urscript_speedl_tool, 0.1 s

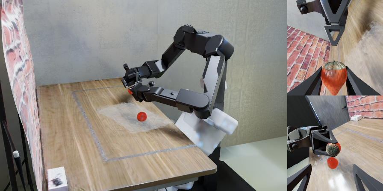R -74 610 1872, 3 13 -99, -92 39 3, 74. L -70 624 1790, -60 14 78, 40 91 14, 38. Camera 792, 0 34 94, 100 0 0

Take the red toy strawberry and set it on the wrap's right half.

speedl(in_tool([-0.003, 0.007, 0.119, -0.04, -0.02, -0.02]), a=5) # right
rq_move(63) # right
speedl(in_tool([0.003, -0.004, 0.002, 0.02, 0.03, 0.06]), a=5) # left
rq_move(255) # left
